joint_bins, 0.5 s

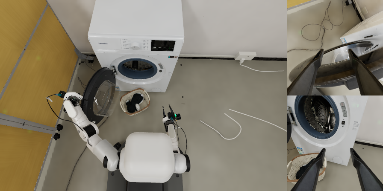R joints 10 -5 3 5 3 9 -1, 353 -140 524, 97 24 -6, 25 -97 7, 41. L joints -59 53 -12 55 -49 25 72, 346 453 678, 56 29 -78, 76 -55 34, 41. Camera 61 9 1528, 35 2 -94, 5 -100 0

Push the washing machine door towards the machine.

128 128 128 128 128 128 128 255 124 125 149 152 127 121 146 255
